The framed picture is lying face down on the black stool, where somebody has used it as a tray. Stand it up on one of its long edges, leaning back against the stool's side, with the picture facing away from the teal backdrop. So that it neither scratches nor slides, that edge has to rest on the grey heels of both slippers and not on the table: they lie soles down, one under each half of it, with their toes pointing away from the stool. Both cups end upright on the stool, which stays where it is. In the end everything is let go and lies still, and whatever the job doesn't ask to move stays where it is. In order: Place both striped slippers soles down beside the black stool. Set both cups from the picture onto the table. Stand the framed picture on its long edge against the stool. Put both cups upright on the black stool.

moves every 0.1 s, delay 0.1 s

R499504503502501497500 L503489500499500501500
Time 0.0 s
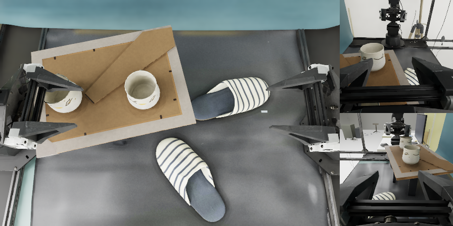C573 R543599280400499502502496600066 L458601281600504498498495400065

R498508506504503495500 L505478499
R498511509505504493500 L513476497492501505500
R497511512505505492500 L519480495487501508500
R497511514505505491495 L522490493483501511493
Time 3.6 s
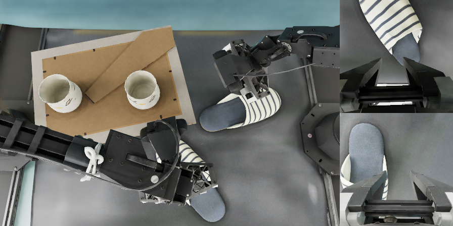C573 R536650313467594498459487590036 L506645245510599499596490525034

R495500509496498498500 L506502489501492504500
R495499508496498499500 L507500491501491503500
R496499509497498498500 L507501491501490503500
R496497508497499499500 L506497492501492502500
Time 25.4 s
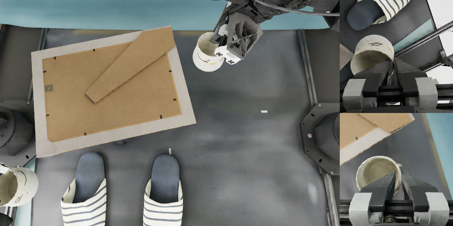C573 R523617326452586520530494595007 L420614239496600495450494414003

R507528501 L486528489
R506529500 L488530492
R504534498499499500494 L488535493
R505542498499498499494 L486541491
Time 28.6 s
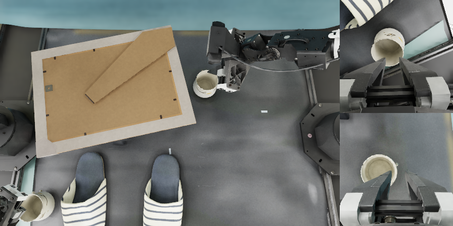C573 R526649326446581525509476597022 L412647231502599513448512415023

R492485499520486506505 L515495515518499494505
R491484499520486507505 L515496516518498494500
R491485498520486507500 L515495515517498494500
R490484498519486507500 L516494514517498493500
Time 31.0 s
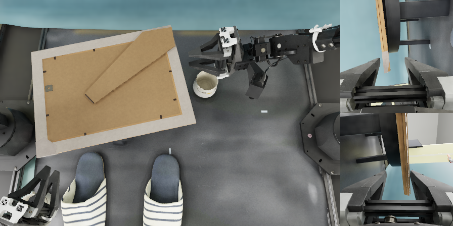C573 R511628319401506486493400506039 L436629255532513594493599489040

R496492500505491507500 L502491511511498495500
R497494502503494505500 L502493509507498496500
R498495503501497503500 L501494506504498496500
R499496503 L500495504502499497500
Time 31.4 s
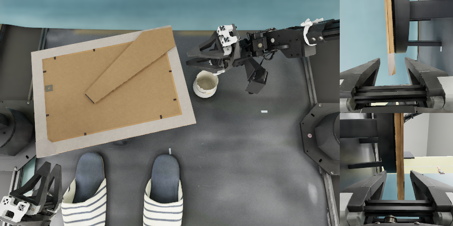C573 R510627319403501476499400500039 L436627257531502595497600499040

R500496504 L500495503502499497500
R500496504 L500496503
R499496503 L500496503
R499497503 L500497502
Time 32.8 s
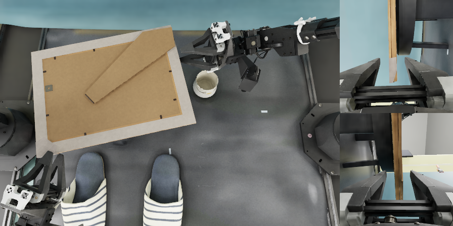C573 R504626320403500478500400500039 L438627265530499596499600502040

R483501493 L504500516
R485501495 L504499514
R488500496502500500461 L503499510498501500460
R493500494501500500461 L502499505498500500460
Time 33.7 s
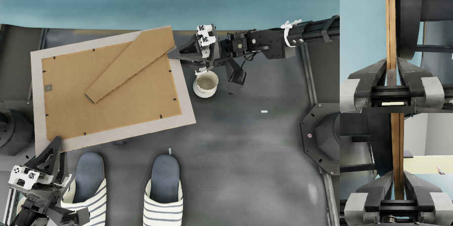C573 R498626319402499478501400500013 L439626271530500596499600501013

R501484493 L502486497
R501476493 L502481497
R501472493 L502477497
R501479494 L502483497
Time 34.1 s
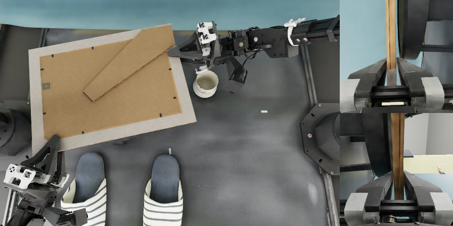C573 R498623319402500479500400500013 L439623271530501595499600499013

R500485494 L502491497
R500489494 L501495497
R500490495 L501496497
R500491495 L501496497
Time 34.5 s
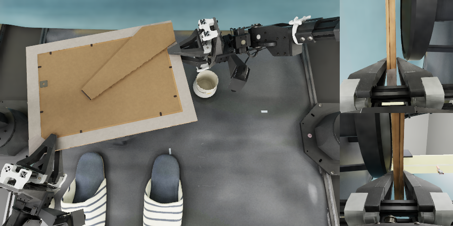C573 R499621319402501479499400500013 L439620271530501595499600499013

R500490495 L501496497
R499491495 L501497498
R499494496 L501498498
R499496497
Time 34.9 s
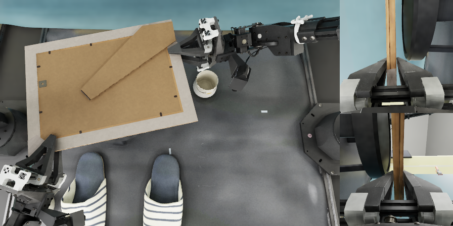C573 R499620318402501478500400499013 L439619270530500595499600500013

R499496497
R499497497
R499497498
R499498498
R499498498
R499498499
R499498498
R499498499
R499499498
R499499499
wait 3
R500495496496500499490 L501491498495500499490
R500491494491500498490 L501481497490500498490
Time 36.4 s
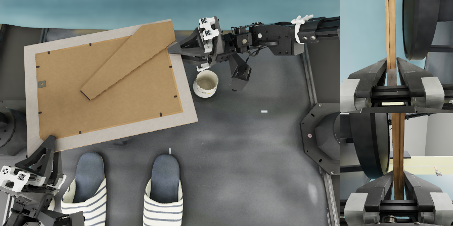C573 R499619318402500478500400500013 L440619270530501595500600500013

R500486490486500497490 L499470496485500497490
R501485487483500496490 L499464494482501496490
R502490488486500496490 L499471496486501498490
R503491485485501496490 L499470496485501498490
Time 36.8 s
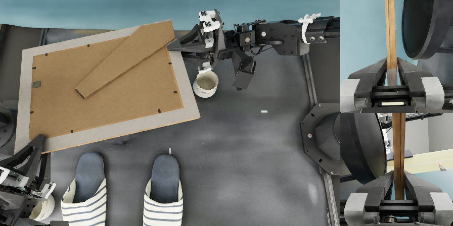C573 R499613316402499478498401516013 L439608268532516594504598482013

R504492482483501495490 L499467496483501498490
R503494483486501496490 L499473496486501498490
R504494482484502496490 L499472497485501498490
R504493478482502495490 L498469496482502498490
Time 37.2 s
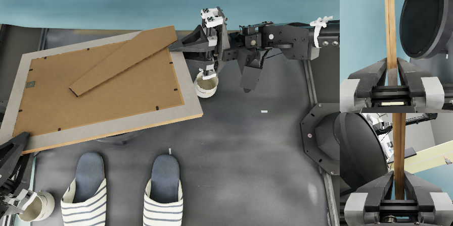C573 R500608311402498481495407535013 L439597266535532588507593463013

R504495482486502496490 L499476497486502499490
R504494479485502496490 L499476498485502499490
R505494475482502495490 L499472497483503499490
R506491470478503495490 L499467497479504498490
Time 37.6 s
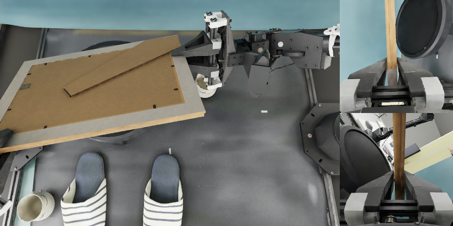C573 R501604306401498484493414551013 L438587266538546580509584447013

R507491468477503496490 L500467498478505499490
R507493466477504496490 L500469499478505499490
R507494466477504496490 L501471499478505499490
R507495466477504496490 L503475500478506500490
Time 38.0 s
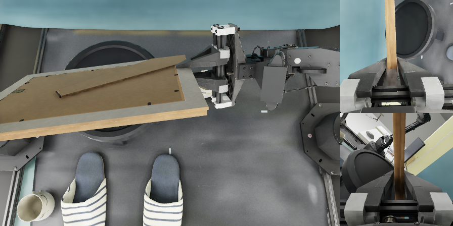C573 R503599296401498490494432573013 L437575266544564563508567426013

R507496467477504497490 L504476502478506500490
R506497469478504497490 L505479502479506500490
R505498470479504497490 L506482501480505500490
R504500473480504497490 L506485501481505500490
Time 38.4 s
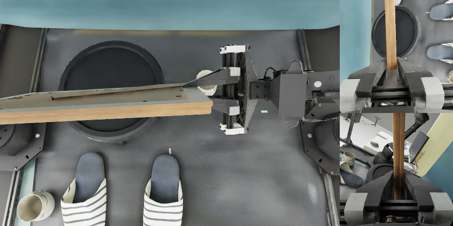C573 R505594284400496495497455589013 L437566268548578540503544410013

R503502475481504497490 L507487500481505500490
R501505477480503497490 L508490499480503500490
R500505478479502497490 L508492498479502501490
R498512479479501496490 L507498498478502501490
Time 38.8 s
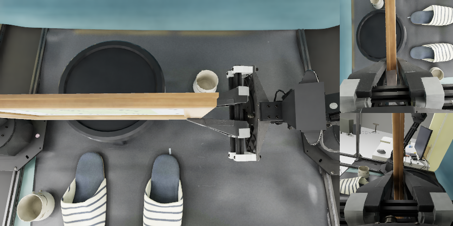C573 R507592274400495500500480598013 L437561269550585517500520402013

R496516480479501497490 L506504497478502500490
R495529482482501497490 L504518497479502500490
R494543485484501496490 L505532497481502501490
R494540493492501496490 L506528496487502502490
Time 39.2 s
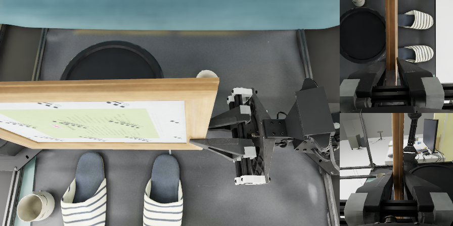C573 R507595265400494501500511599013 L437565271550586493500492400013

R495545498496501495490 L507532496491502502490
R496551499498501495490 L507538495492502502490
R496555499498501495490 L507541496492502501490
R496557501499501495490 L508543496493502501490
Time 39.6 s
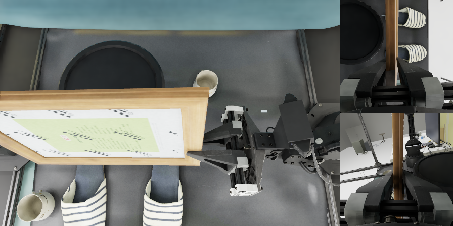C573 R507605262400494502500521598013 L437575271550585484500482402013

R497559502500500495490 L508545496495502501490
R498557503501500495490 L509542496495501501490
R498557505502501496490 L509542496497501501490
R498558506503501496490 L509543496
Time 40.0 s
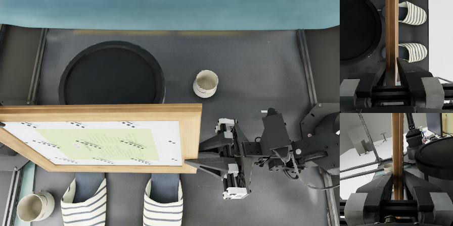C573 R506619260400494501500525597013 L437589271549585481499478402013

R499556507504501495490 L509541496
R500551509504501495490 L509537496
R500546511505501496490 L509533497
R500540511505501496490 L509527498
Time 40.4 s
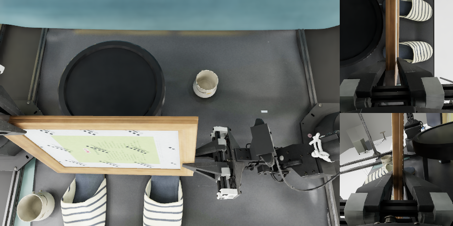C573 R506630260400495501500525597013 L437600271549585481499479402013

R500532512504501496490 L508519498
R500527512504501496490 L508516499
R500526513503501496490 L508514499
R500525513503501496490 L508513500
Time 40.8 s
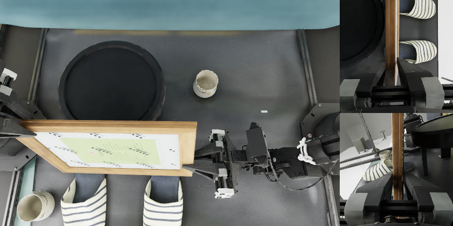C573 R506637260400495501500525597013 L437607272548585481499479402013

R500523513503501496490 L507512499497500500490
R500520513503501496490 L507508499497500500490
R500520513503501496490 L507508499497500500490
R500520513503501496490 L507508499497500500490
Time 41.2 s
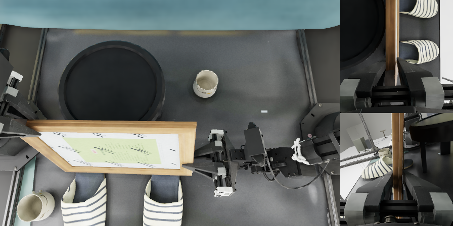C573 R506640260400495501500526597013 L437610272548585480499478402013

R500521512503501497490 L507509500497500500490
R499519512503501496490 L507507499497500500490
R500516511503501496490 L507504498497500500490
R500514511504501496490 L507503497
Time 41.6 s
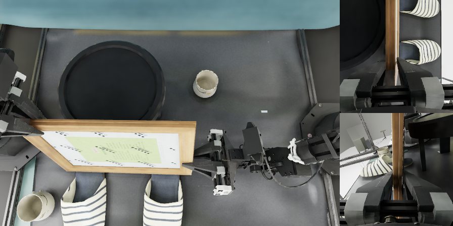C573 R506642261400495501499526597013 L437612273548585480499478403013

R500514511504501496490 L507502497
R500514511504501496490 L507503497
R500514511504501496490 L507502497
R500511511503502497490 L506501497
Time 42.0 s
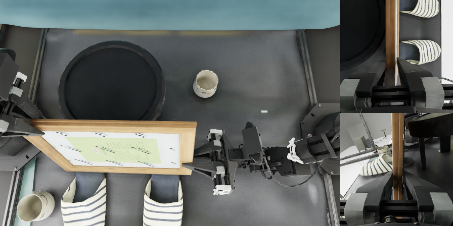C573 R506643261400496500499525597014 L437612273548585480499477403013

R500508510502502498490 L505501498
R500506510502502498490 L504501497
R500505510502502498490 L503501498
R500504509501503499490 L503501498
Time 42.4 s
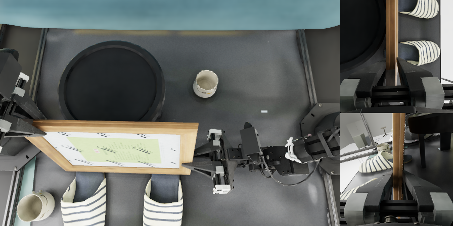C573 R506645261400497499498524597014 L438612273548585479499477403013

R500502509 L502501498
R500502509 L502501498
R500502509 L502501498
R500502509 L502501498
R500502509 L502501498
R500502508 L502501498
R500502509 L502501498
R501502508 L502501498
R500502509 L502501498
R500502509 L502501498
R500501508 L502501498
R500502508 L502501498
R500502509 L502501498
R500501505501502499528 L502501498499500500534
R500501502501502499528 L502501498499500500534
R509502501500502499522 L495491501499500501527
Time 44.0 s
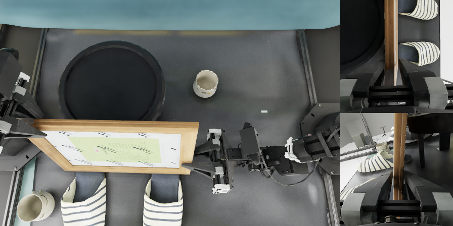C573 R506645262400497500499523597027 L439612273549584479499476403028

R519502500 L486482503500501501508
R529501504499501497500 L481469503499501500500
R533499508498500494500 L479461501499502500500
R532498512497501493500 L479462499
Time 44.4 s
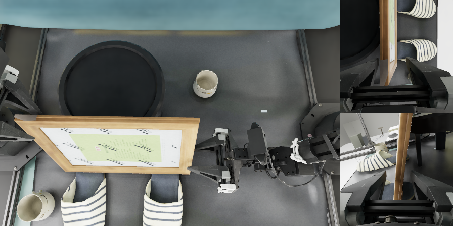C573 R512644263400499502501523597039 L434605274548585477500474403045

R522497519496502490500 L486473483496504502496
R513496526495503488500 L492483468493506503500
R507496531495504488500 L496489460492509504500
R506499532496505487495 L500493459492506506494
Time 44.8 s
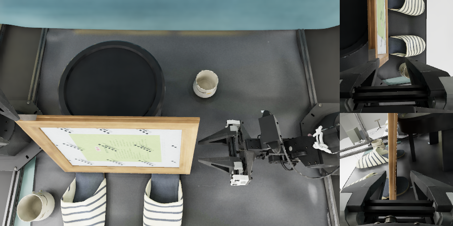C573 R516641270400509504506528596040 L431598266544585469496468405042

R506501530497504485495 L505495460492501509495
R506502528497503485500 L506495459492499509500
R507504530498504485500 L501501459494497511500
R507505530498505485500 L497506460495495512500
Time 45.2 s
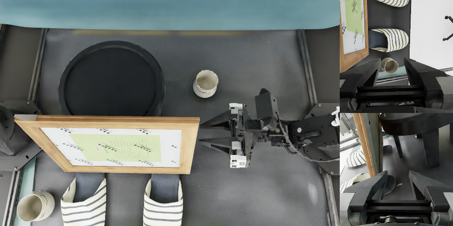C573 R517640278403522507513528595035 L432598254535586463503459409038

R505504526499504487500 L495507466496497510500
R505505527499504486500 L492512471497495510494
R505506529500505485500 L488517473498492512494
R505505525500504487500 L487516478499494510500
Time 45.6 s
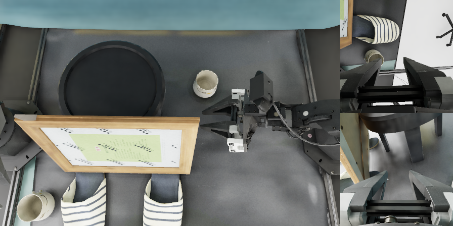C573 R519640287408537511522526594035 L430602242525588460518456412034

R506506525500505487500 L484524484502493510500
R507506528500505486500 L482530489503490511500
R506506524500505488500 L483525492503493509500
R507506526500505488500 L482527497504492509500
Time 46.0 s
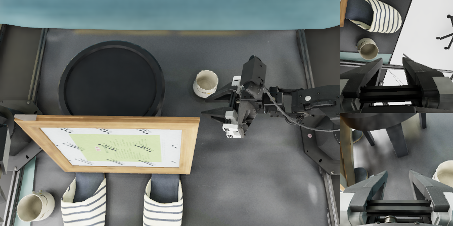C573 R520642296415550516530521593035 L425610236517591464535460415032

R507506526501505486500 L481532501505489509500
R507505525501505488500 L483528502504492507500
R508505525500506488495 L483530504506493508500
R509506526500506487495 L482534506507490509500
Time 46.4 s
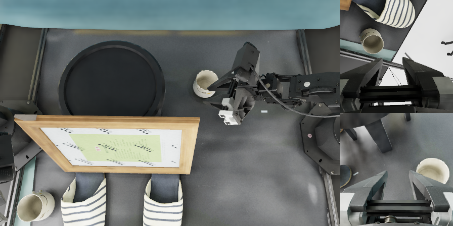C573 R523643304424562521537515592035 L420620235512594469549467419032

R509505524500506488500 L484531505507491508500
R510506525500506487500 L484531505509492507500
R510507527500506486500 L483534506511491508500
R509509523500506488500 L485529506510493507500
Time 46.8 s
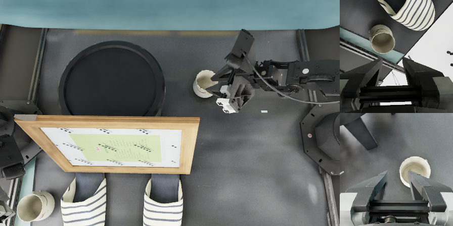C573 R525644312434571526543508590031 L415630236506597478563480425032

R509509521499506489500 L486527506509494506500
R508509519499505489500 L487525506509495504500
R507509518499505489500 L487523506510496504500
R507508516499504491500 L489519506509497504500
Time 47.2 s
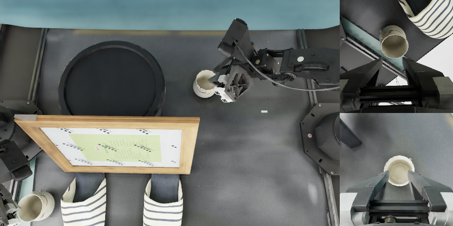C573 R528645319444578529549502587031 L411640237500599489571492430032

R505507510499503494500 L492512505506498503500
R503507508499503494500 L494510505505498502500
R502508508499502494500 L494509505505499501500
R502508508498503494500 L493509505506499501500
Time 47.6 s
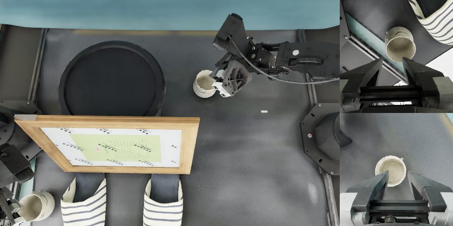C573 R529645322450581531551498586031 L409644238497600495574498433032

R502508508498503494500 L493509505506499501500
R502508507499503494500 L494508505505499501500
R502507507499502494500 L494508506505500501500
R502506507499502495500 L494507506505500501500
